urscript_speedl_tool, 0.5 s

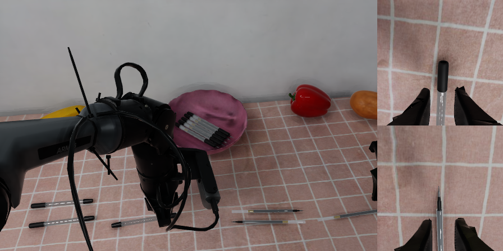R 311 513 298, 0 100 -3, 13 -3 -99, 17. L -80 513 303, -1 100 0, 19 0 -98, 19. Camera 557, -5 71 70, 100 7 0

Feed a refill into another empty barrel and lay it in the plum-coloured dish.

speedl(in_tool([0.001, 0.000, 0.032, 0.00, 0.00, 0.01]), a=5) # right
rq_move(210) # right
speedl(in_tool([0.000, 0.000, 0.033, 0.00, 0.00, -0.01]), a=5) # left
rq_move(203) # left
